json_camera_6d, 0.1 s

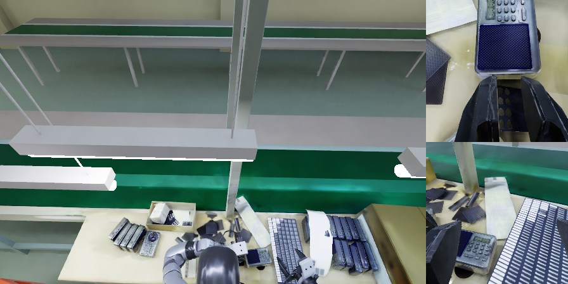R 299 453 838, -37 -46 81, 92 -25 29, 80. L 133 507 926, 73 41 55, 12 71 -70, 19. Camera 1073, 0 -69 -72
{"right": {"position": [0.299, 0.453, 0.838], "rotation": [-0.069, -0.855, -0.515, 0.925, -0.248, 0.288], "gripper": 0.080}, "left": {"position": [0.133, 0.507, 0.926], "rotation": [0.675, -0.574, -0.463, 0.122, 0.706, -0.698], "gripper": 0.019}}

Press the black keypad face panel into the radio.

{"right": {"position": [0.299, 0.453, 0.838], "rotation": [-0.070, -0.855, -0.515, 0.925, -0.249, 0.288], "gripper": 0.080}, "left": {"position": [0.133, 0.507, 0.926], "rotation": [0.675, -0.574, -0.464, 0.121, 0.706, -0.698], "gripper": 0.016}}
